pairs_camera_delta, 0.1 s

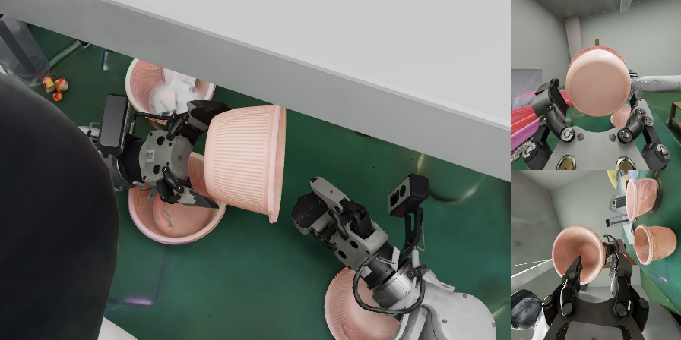R 73 31 758, -67 -71 19, -23 45 86, 52. L -41 -17 709, 86 -5 -51, -10 96 -26, 113. Camera 949, 0 -33 -94

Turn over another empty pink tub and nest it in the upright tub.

R: position x=-28 y=-2 z=+3 rotation rx=-0.2 ry=-1.3 rz=-0.4 grip=-1 | L: grip=-41
